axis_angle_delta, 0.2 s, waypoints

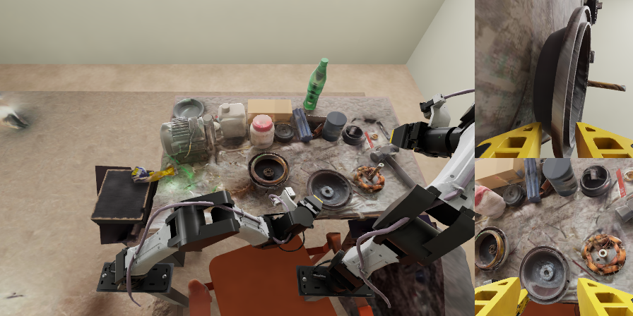R 299 -439 290, 59 27 -76, -1 -94 -35, 41. L 227 -260 41, 66 -67 -33, 22 -24 94, 22. Camera -128 -23 835, 56 2 -83, 2 -100 -1

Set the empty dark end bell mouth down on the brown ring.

right position: 0.0 0.0 0.0; rotation: 0.29 -0.60 -0.75 0.1; gripper: 4.2
left position: 0.0 0.0 0.0; gripper: 0.0
